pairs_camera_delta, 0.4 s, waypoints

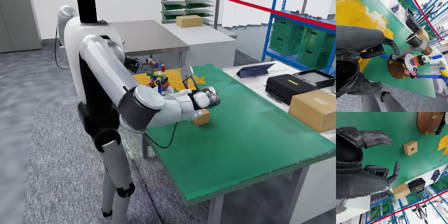R 129 -64 1140, -19 25 95, 89 -37 27, 46, tips 78 127 73, 41 141 146, 26 100 68, 2 107 72, -20 113 68. L -196 -244 1538, 33 74 -58, -93 37 -6, 87, tips 65 -101 112, 1 -162 154, -8 -97 68, -29 -99 69, -49 -97 67. Camera 768, 0 -86 -51

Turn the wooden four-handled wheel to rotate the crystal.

done
